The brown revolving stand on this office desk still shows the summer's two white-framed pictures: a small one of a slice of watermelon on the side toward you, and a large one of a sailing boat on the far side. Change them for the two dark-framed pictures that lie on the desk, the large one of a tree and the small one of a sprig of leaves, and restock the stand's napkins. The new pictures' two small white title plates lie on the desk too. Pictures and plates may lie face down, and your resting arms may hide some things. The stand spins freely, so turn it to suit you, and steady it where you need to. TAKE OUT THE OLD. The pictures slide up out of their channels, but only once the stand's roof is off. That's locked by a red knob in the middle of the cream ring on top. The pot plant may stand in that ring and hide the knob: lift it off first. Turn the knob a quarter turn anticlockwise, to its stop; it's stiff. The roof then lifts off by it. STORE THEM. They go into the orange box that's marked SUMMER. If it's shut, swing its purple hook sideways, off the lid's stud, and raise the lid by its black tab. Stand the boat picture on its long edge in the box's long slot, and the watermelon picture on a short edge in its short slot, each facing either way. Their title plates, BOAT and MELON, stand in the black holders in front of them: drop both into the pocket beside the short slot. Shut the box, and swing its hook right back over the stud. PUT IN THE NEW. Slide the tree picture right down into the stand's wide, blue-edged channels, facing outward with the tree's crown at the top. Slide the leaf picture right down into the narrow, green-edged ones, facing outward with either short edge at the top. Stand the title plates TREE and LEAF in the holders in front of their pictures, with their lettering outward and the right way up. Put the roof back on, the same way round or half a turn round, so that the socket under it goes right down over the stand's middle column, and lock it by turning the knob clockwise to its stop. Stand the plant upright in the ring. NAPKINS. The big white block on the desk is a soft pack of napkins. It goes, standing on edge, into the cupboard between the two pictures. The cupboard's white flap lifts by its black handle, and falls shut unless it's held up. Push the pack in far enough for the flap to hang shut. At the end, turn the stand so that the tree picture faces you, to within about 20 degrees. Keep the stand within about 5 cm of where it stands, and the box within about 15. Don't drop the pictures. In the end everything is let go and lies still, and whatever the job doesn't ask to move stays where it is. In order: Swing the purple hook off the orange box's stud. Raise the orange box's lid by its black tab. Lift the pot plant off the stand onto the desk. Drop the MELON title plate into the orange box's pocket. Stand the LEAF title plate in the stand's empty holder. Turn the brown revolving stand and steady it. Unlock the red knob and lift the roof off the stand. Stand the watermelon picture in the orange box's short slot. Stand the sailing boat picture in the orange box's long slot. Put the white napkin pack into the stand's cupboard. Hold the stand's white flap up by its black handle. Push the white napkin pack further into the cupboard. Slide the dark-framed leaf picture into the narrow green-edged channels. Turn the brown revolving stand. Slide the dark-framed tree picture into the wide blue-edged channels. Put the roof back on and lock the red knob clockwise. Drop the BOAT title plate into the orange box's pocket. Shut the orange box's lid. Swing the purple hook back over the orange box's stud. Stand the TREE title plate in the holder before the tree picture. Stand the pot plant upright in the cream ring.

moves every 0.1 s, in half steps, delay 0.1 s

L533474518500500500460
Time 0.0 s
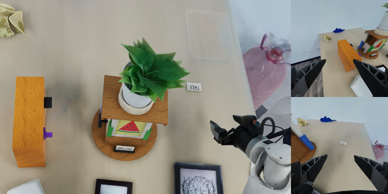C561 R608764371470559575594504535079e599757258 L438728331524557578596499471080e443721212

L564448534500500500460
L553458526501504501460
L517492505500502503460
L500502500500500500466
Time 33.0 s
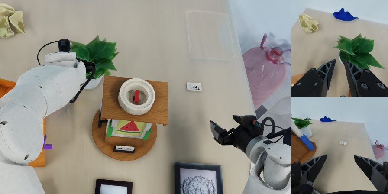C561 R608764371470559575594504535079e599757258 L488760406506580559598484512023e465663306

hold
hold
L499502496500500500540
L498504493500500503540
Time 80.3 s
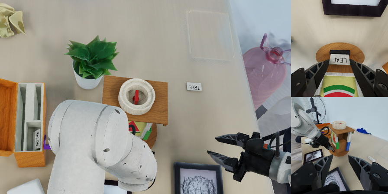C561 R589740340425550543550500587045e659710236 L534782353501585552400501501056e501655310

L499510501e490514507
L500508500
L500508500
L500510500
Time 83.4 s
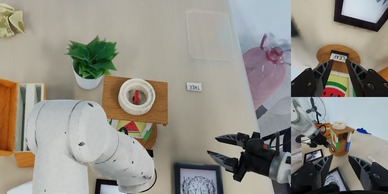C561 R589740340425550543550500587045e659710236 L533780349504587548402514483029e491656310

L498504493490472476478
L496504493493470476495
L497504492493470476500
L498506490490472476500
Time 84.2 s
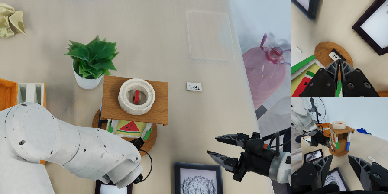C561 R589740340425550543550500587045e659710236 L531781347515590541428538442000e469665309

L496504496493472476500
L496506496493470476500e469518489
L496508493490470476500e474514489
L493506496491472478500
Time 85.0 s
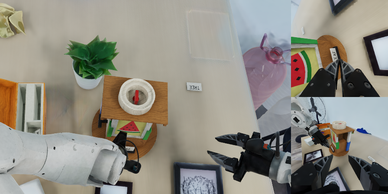C561 R589740340425550543550500587045e659710236 L529783346528588539474546415000e454676303

L490506502493470479500
L492508500491472478500
L496508499490472476500e486510489
L494508503491470478500e494500494
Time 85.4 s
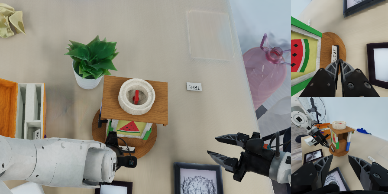C561 R589740340425550543550500587045e659710236 L528784346535585540501542409000e449679300

L490508504493472479500
L490508502493472479500
L490510502491470478500e490506493
L494508500491472478500e500498500
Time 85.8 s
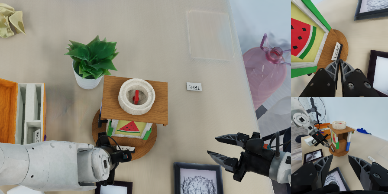C561 R589740340425550543550500587045e659710236 L527785347540581543527535410000e447681298

L493506502496484490500
L494506503497486489500
L494506503494478483500e501498501
L493508502494480486500e510488507
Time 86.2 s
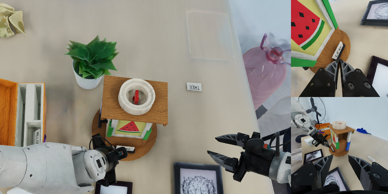C561 R589740340425550543550500587045e659710236 L526786347543578546544527414000e446681297

L493506502496484487500
L493506502494480483500
L493506502494482486500e506494506
L496506501494482486500e514488511
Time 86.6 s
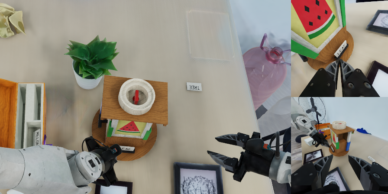C561 R589740340425550543550500587045e659710236 L525787347545575549558517420000e446681297

L493506504494480486500
L493506502494482489500
L493506502494482486500e507498507
L494506503494478480500e512494511
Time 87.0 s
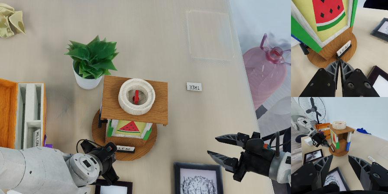C561 R589740340425550543550500587045e659710236 L524788348545573552570507429000e447681298

L494508500496484487500
L497504497497494497500
Le506496506
hold
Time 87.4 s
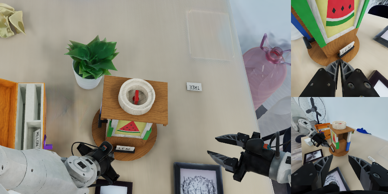C561 R589740340425550543550500587045e659710236 L523789348546571554576500435000e448680299

hold
hold
L503508500
L501516501
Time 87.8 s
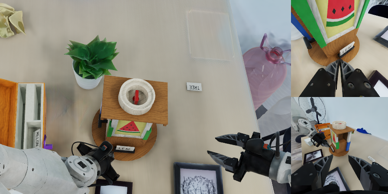C561 R589740340425550543550500587045e659710236 L523789348546571554576500435000e449680300

L500516500
L500514500e534488525
L506508500500498500500e542480529
L504508496
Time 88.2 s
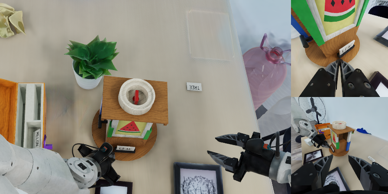C561 R589740340425550543550500587045e659710236 L524791348546570554577499436000e451680302

L504506493499496501500
L506506491e529492516
L506508491499496501500e536486521
L504508493
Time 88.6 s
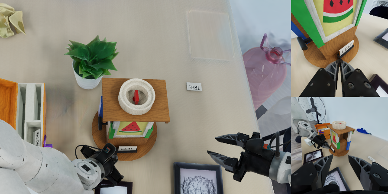C561 R589740340425550543550500587045e659710236 L527791348545570556578499438000e457678305

L503506494
L503506494499498501500
L504508493499496501500e530490515
L504508493e536488518
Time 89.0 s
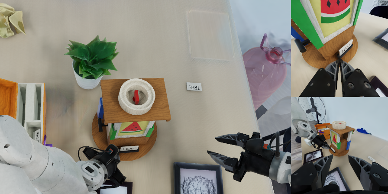C561 R589740340425550543550500587045e659710236 L528791348544569557579500439000e460678307

L501506493
L500506494497498503500
L503508494497496503500
L504508493e531494514
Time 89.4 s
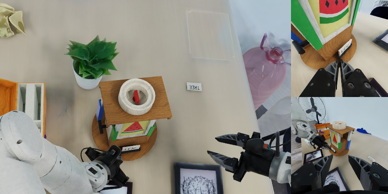C561 R589740340425550543550500587045e659710236 L530791347543570557580500440000e465676309

L506506491499498501500e536490515
L498506493
L496508493
L494508494
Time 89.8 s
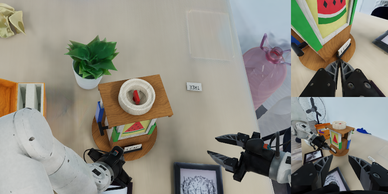C561 R589740340425550543550500587045e659710236 L531791347543569558581500441000e469675311

L494506494
L494506494
L494508494
L496508493
L496506493
L494506494
R478488512493510496474 L494508494
R454474525483520492474 L494508494
R456472516490510493485 L494506494
